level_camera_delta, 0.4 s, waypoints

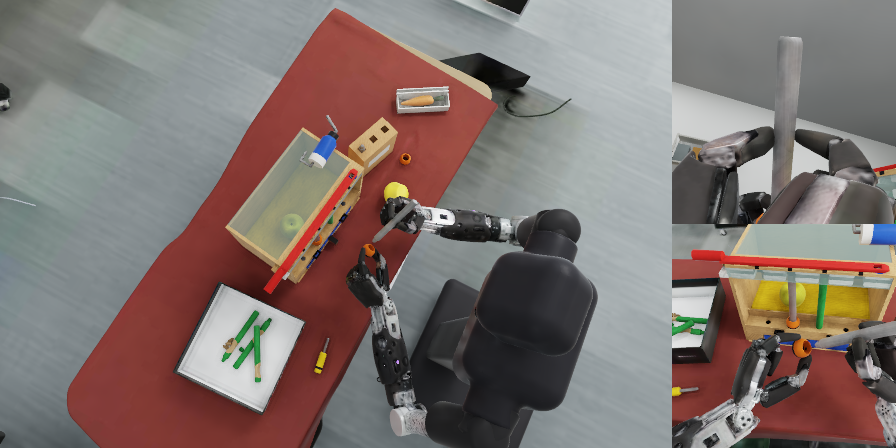R 141 1181 291, -46 -73 -51, -65 -12 75, 15, tips 19 19 141, 20 60 144, 4 36 87, -12 31 84, -31 30 83. L 80 1251 231, 0 -24 97, -65 -74 -18, 30, tips 14 17 140, 13 71 146, 15 37 84, 30 31 80, 47 27 75. Camera 1409, 0 97 23, 100 0 0

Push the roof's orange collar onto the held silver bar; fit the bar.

R500500500500500500485t500500500 L501505507502499495470t500500500
